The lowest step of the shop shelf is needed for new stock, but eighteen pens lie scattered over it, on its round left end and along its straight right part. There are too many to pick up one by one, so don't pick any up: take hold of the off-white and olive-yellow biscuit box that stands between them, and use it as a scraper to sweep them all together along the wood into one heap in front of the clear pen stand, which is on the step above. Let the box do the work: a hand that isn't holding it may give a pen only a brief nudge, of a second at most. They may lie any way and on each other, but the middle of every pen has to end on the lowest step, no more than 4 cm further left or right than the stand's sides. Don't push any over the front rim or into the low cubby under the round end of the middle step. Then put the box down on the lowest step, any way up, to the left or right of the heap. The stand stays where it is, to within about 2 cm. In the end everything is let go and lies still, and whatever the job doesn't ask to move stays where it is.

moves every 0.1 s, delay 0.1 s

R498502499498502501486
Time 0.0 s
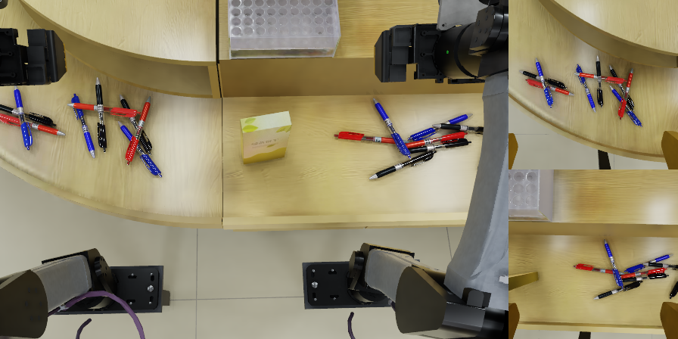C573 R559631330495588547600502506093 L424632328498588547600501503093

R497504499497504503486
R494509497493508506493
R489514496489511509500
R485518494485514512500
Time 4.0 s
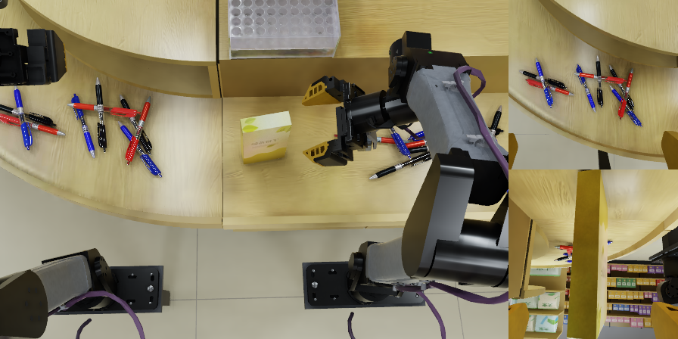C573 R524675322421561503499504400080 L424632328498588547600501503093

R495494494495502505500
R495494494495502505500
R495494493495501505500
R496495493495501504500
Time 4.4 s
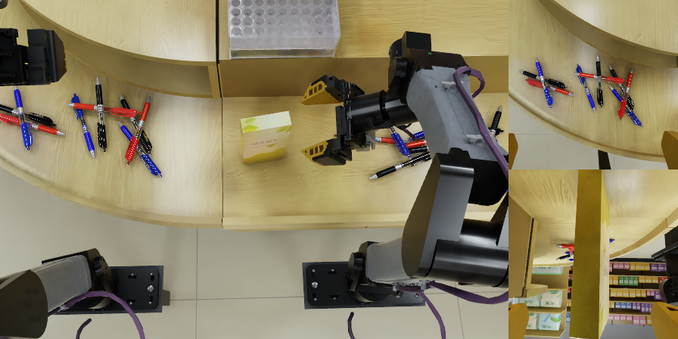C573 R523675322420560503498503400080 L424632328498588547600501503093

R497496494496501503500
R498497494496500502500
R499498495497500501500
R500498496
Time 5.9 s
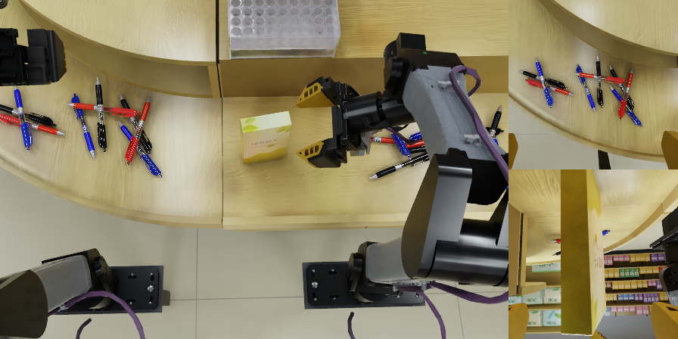C573 R520674321418558500498497400080 L424632328498588547600501503093

R470520510503503500500
R475516514505504500500
R482510517506504500500
R485507517507503500500
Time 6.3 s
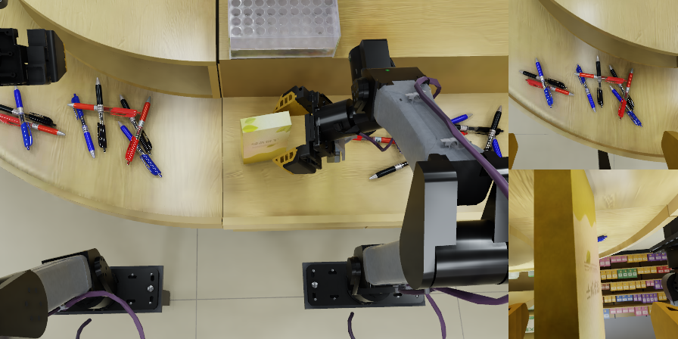C573 R511680320418558498498494400080 L424632328498588547600501503093

R490504515506502500500
R494503512506502500500
R496502511505501499500
R497503508505501499500
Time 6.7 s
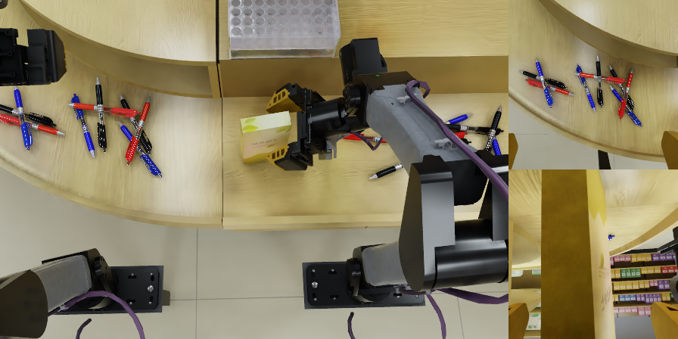C573 R509681322418557500496495400080 L424632328498588547600501504093

R497502508505500499500
R498502508505500499500
R498502507504500499460
R499502505503500499460
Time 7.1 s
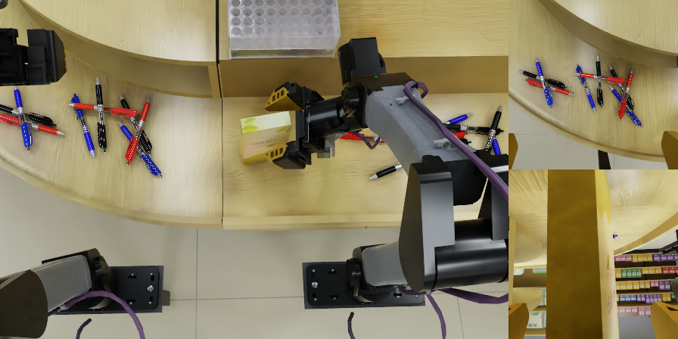C573 R508681323418557502496497400070 L424632328498588547600501504093

R500502503502500499460
R501502501501500499460
R501502500500500499470
R500501500500500500482
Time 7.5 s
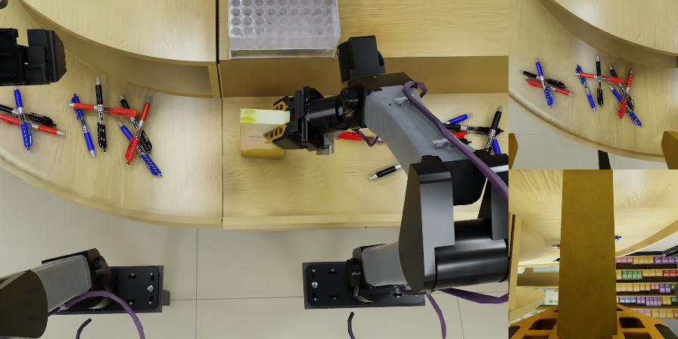C573 R508681324418558503496500400019 L424632328498588547600501504093

R501501499500500499482
R500501499499500499482
R501496499
R502490499
R510474495
R518458492
R518453491
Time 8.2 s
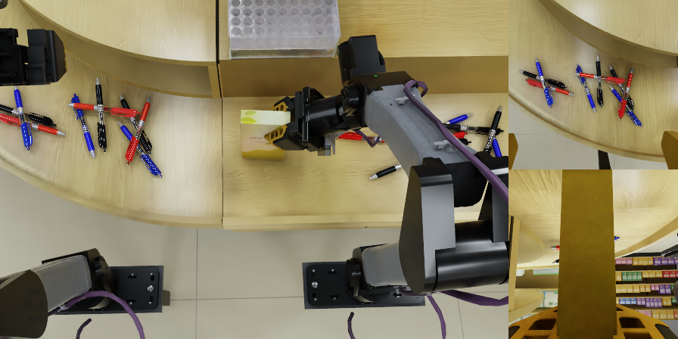C573 R510678323419559502496498400019 L424632328498588547600501504093

R517457490
R510473487498498502490
R505484488497498502490
R502487492498499502490
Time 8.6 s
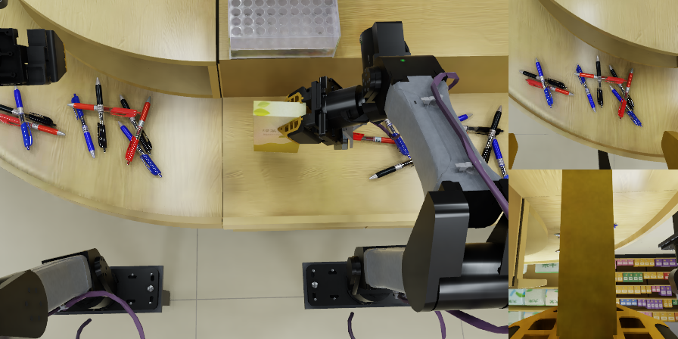C573 R514670321420560503496499400019 L424632328498588547600501503093

R501487496
R500487498501499503490
R500487499501500503490
R500488500501500503490
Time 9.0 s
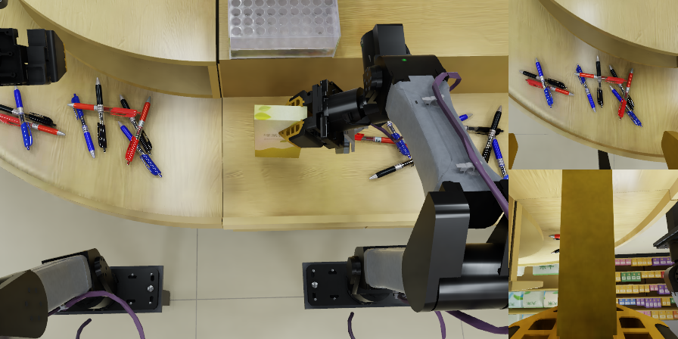C573 R514669321420560502497498400019 L424632328498588547600501503093

R499490500
R498493500
R498497500
R499498500
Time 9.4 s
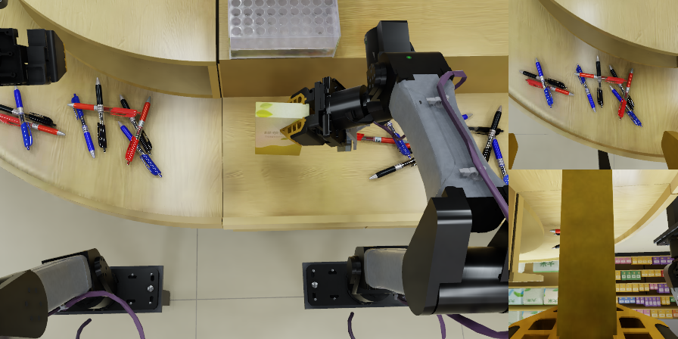C573 R514667320419559502496499400019 L424632328498588547600501503093

hold
hold
hold
hold
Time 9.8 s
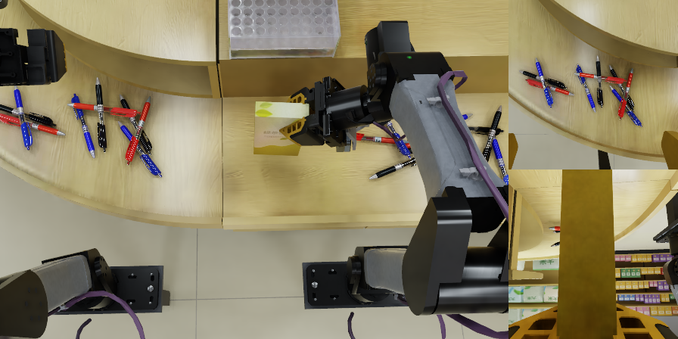C573 R514667320418558502496499400019 L424632328498588547600501503093

R506500501502498498490
R512499500504497496490
R525497499507492492490
R536499496509489488490
R544502494510486485490
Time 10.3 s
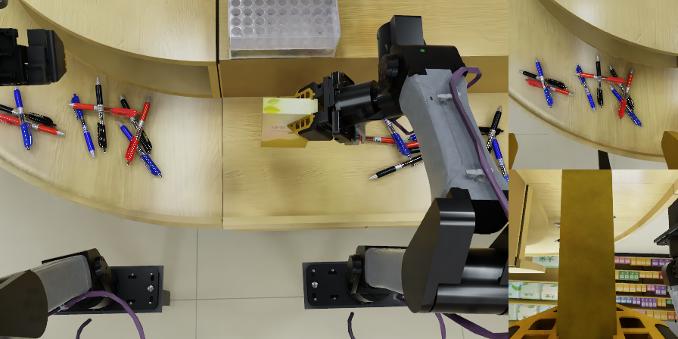C573 R520662322420560506499509400019 L424632328498588547600501503093

R546507489509483483490
R546510487508481482490
R547510486508480482490
R534511486504484486490
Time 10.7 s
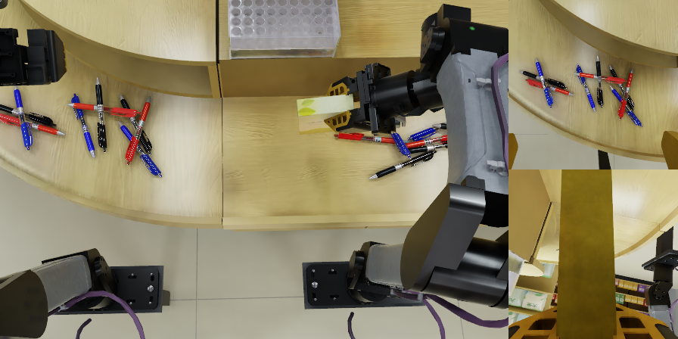C573 R534660323429570508512523404019 L424632328498588547600501503093

R535511487504483486490
R539511488505482485490
R532510491503485487490
R537511491504485486490
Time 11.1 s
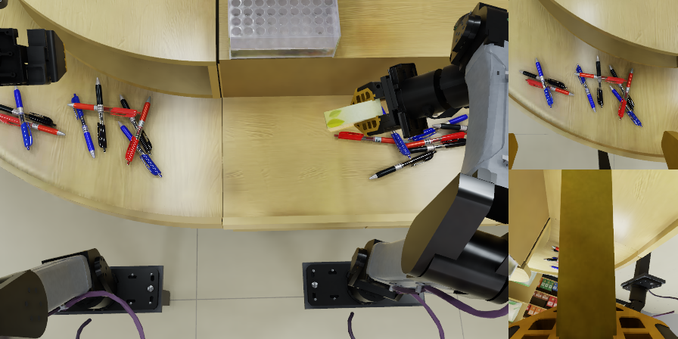C573 R545660322437577509526532409019 L424632328498588547600501503093

R540511490505484485490
R532511492502486488490
R537511493503485486490
R540512493504483485490
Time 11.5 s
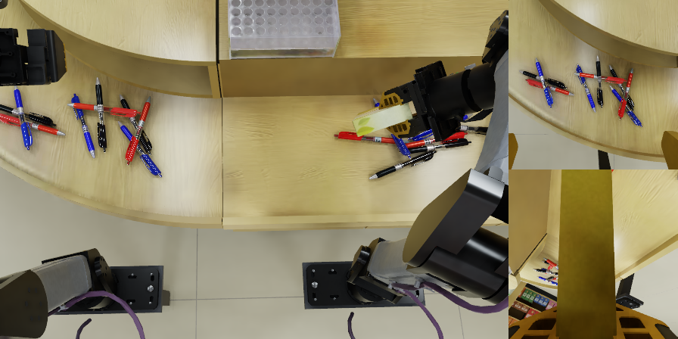C573 R554660321444582510537536414019 L424632328498588547600501503093

R533512493503486488490
R537513494503486487490
R539514495504485486490
R546514497507483484490
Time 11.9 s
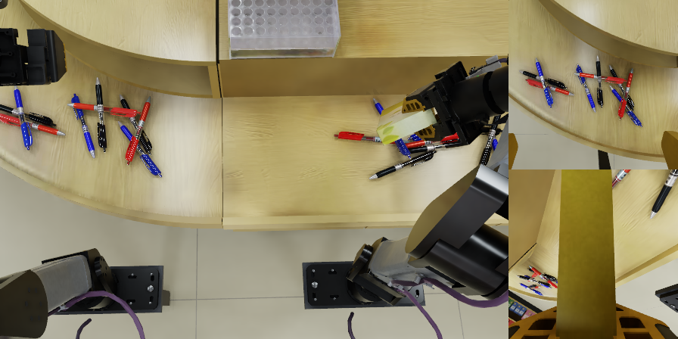C573 R565660321453587513552539424019 L424632328498588547600501503093

R552515498509482483490
R540514500506485485490
R542516504507484485490
R546517506508483483490
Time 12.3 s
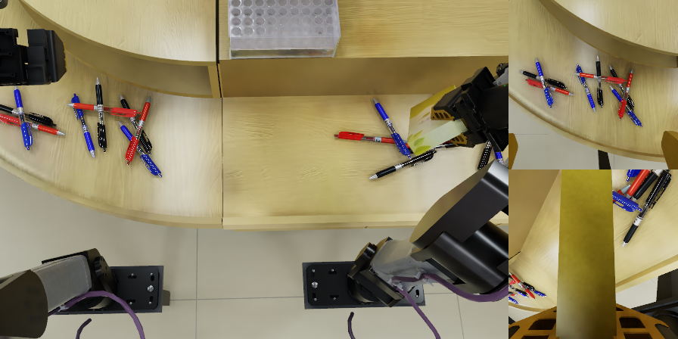C573 R576661319461591517564539434019 L424632328498588547600501504093

R540516506507486486490
R545517506508486484490
R548517507509485483490
R541516507507487485490
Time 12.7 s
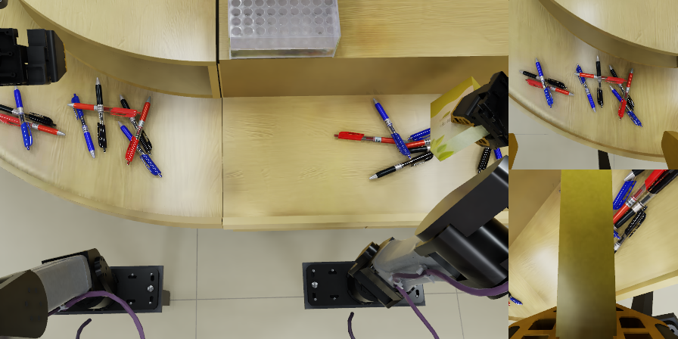C573 R585663320468592522574539444019 L424632328498588547600501503093

R545518508508486484490
R548518510509485483490
R542517509507487485490
R546518509508487485490
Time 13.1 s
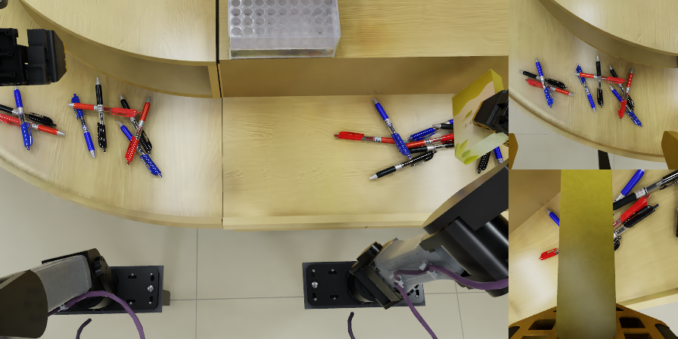C573 R597666320476593529584535458019 L424632328498588547600501504093

R548518511510486484490
R554520512512484482490
R557521514514484481490
R545518514511486485490
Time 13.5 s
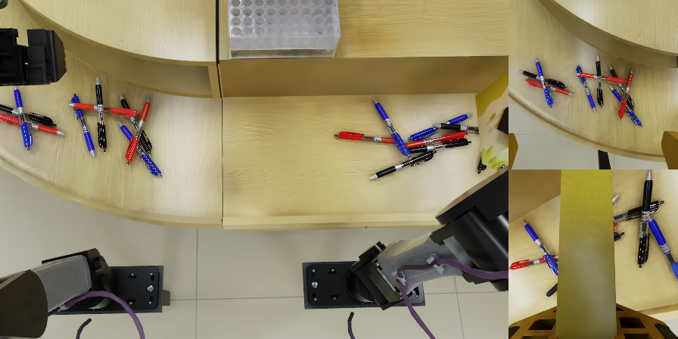C573 R609669321484592536592527471019 L424632328498588547600501504093

R543519516512486485490
R546520516513485485490
R541518514511488487490
R544520514511487486490
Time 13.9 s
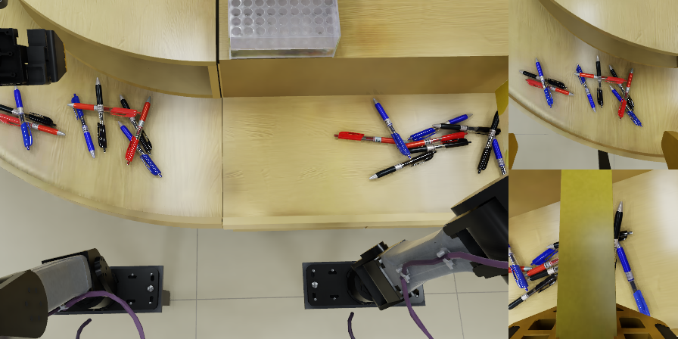C573 R619673322488589544597520484019 L424632328498588547600501504093

R546519517513486484490
R540516517512488486490
R539523515511489486490
R536528514510489487490
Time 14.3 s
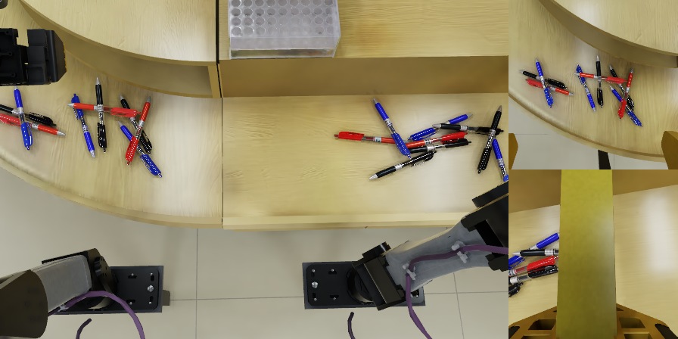C573 R628677323492586550599513494019 L424632328498588547600501504093

R529525513508492489490
R521531510505495492490
R513532508503496494490
R508537506502497497490
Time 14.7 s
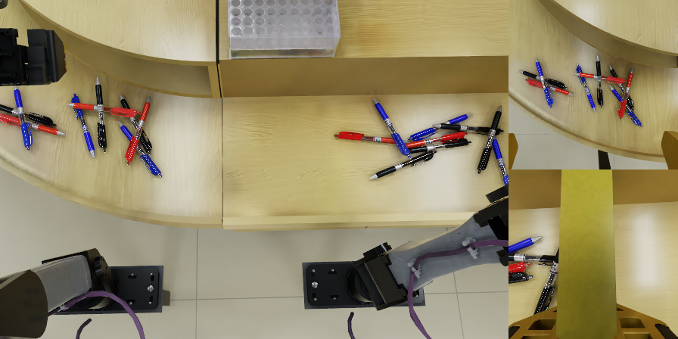C573 R634681326495583556600504502019 L424632328498588547600501504093

R506536504
R505533503
R505529503
R505528503
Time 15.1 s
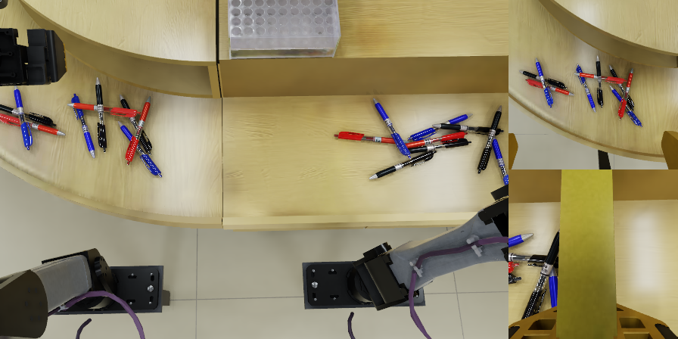C573 R635687326495582556600504504019 L424632328498588547600501504093

R504528502
R504528502
R503527501
R503526501
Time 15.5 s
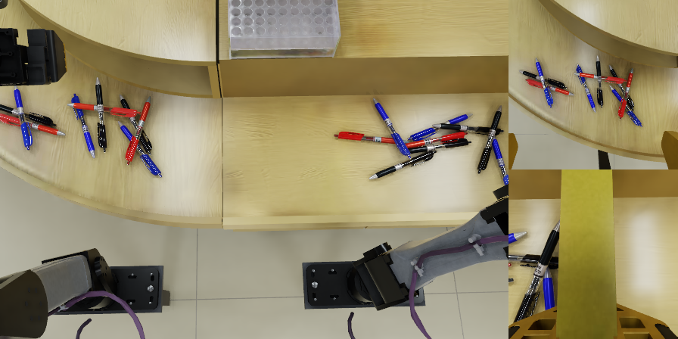C573 R635690327496582557600503504019 L424632328498588547600501504093

R502526501
R502524501
R502522501
R502520501
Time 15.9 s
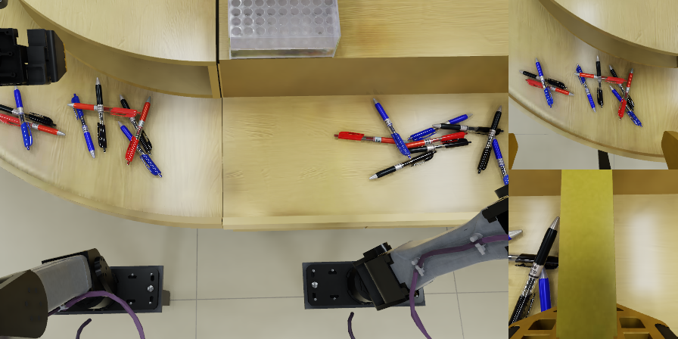C573 R635692327496582557600502504019 L424632328498588547600501504093

R501519500
R501519500
R501519500
R501517500
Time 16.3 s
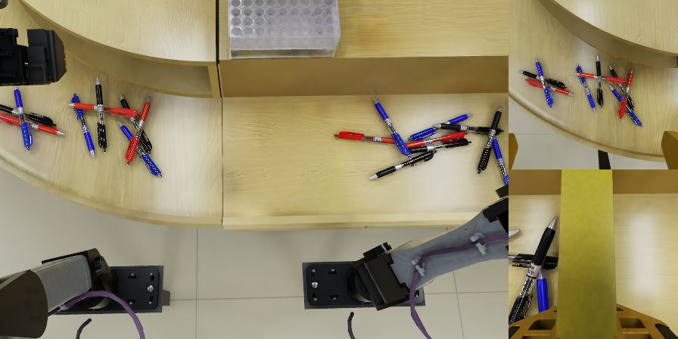C573 R635694327495582557600503504019 L424632328498588547600501504093

R502509500
R503502501
R502499501
hold
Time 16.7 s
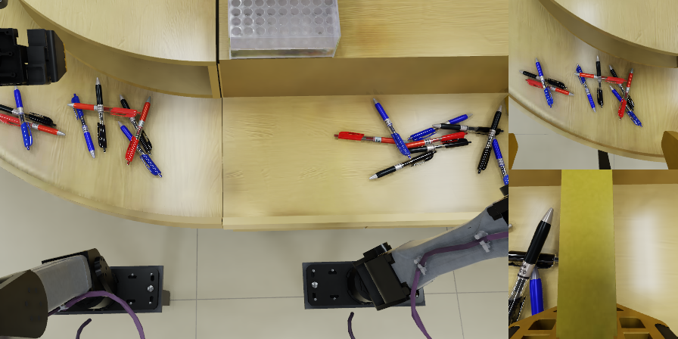C573 R636697327496582557600503504019 L424632328498588547600501504093

hold
hold
hold
R493500501
R487500502
